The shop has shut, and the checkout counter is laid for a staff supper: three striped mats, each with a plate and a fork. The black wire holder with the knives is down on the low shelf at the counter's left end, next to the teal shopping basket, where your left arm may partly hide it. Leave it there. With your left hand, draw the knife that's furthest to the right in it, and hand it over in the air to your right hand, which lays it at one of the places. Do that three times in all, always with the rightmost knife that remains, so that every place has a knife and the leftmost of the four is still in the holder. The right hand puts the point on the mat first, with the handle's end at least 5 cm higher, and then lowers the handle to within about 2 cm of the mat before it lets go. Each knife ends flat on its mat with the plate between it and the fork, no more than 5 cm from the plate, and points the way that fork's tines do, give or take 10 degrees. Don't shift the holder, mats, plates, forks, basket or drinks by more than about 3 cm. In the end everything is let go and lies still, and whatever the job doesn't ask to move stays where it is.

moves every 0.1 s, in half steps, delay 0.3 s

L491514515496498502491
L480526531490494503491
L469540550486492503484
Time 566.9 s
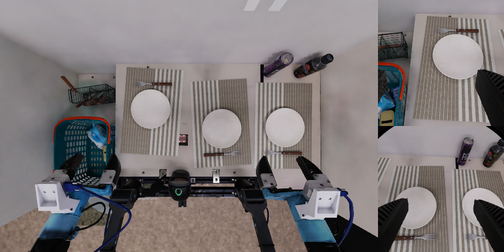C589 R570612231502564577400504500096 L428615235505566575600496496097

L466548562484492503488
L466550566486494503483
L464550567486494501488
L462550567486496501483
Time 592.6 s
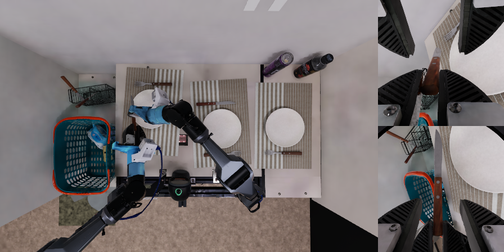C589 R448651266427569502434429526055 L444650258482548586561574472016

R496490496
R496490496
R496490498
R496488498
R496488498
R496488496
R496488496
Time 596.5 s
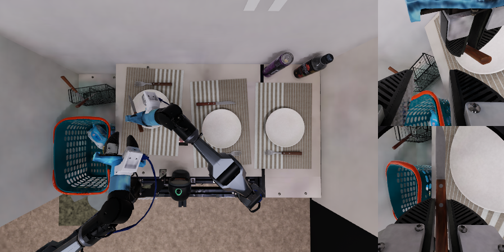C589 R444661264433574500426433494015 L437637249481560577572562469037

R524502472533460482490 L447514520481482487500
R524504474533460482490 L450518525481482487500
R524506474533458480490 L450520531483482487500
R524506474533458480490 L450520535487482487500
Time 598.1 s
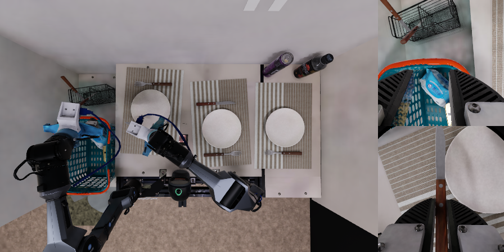C589 R457668249465593508461493408015 L395648266473588539594533490037

R517516487525460480490 L448528538497488482500
R517524487521462481490 L450528535497486480500
R512534493505478490490 L450528535497486480500
R506542500492492497490 L450526535497488480500
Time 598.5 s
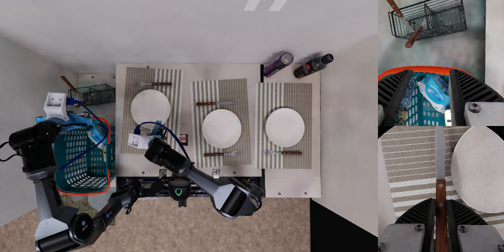C589 R461671246475596513483509402015 L385652272478591534597525497037

R500542502486500503505 L448526538499488482500
R502546504486504503500 L448526538501490484500
R506544506490504505500 L454528531501490486500
R506540506496502504500 L462528525503492488500
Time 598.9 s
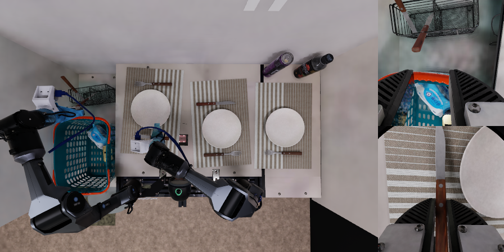C589 R462676244480597513496512401015 L375658277484595528599515505037

R508538503 L471522520503494490500
R510532501498500502500 L481520513503496492500
R508528501 L489518509504498494500
R508524501 L492516507504500494500
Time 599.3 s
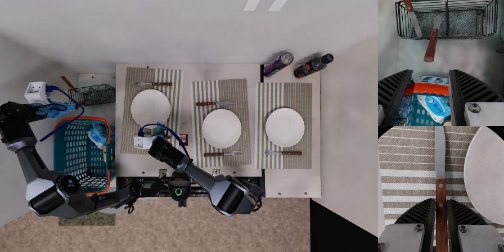C589 R463683245478597509494508400015 L367664281489596526599508510037

R508518501498500502500 L495512508506500496500
R508518499 L495510508506500496500
R508518499 L493510509506500496500
R508516501 L493512509506498496500
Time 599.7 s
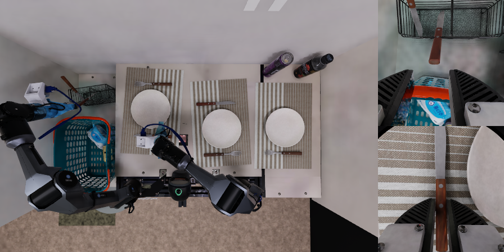C589 R463686245477597509495508400015 L364668281492597524599505512037

R508514499498500502500 L493510509506498498500
R508510499 L497504510506498500500
R508508499 L499500510506500500500
R508502499 L503500510
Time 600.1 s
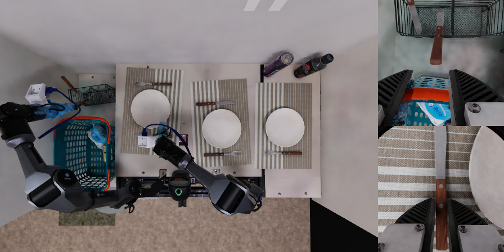C589 R464689245476597509495508400015 L363670281494597524599503512037

R508502499 L503500508
R508502499 L503500508
R506502500 L503500508
R504502500 L503500508
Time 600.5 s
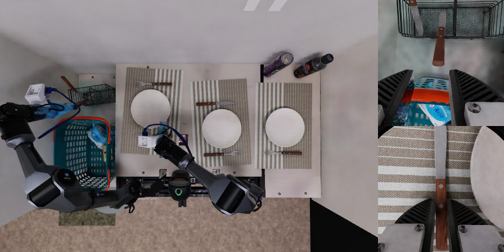C589 R464689245475596509495508400015 L362670281493597525599504513037

R504502500 L503500510
L503500508
L502498504
hold
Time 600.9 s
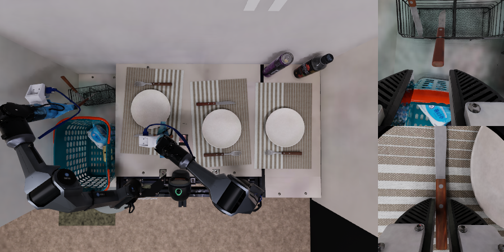C589 R464690245475596509495507400015 L362670281493597525599503512037

hold
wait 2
R502502500500500500514 L503516510502500498500
R500502500500500500511 L505532516502502496500
R500502500500500500506 L503546520502502494500
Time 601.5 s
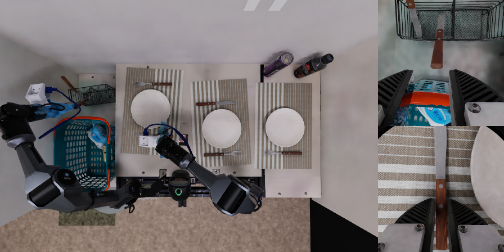C589 R464690245475596509495507400015 L363671282494596526599503512037

L503554518
R500486498 L501552516500500496496
R500470498 L501546514
R500450498 L499538514500500500494
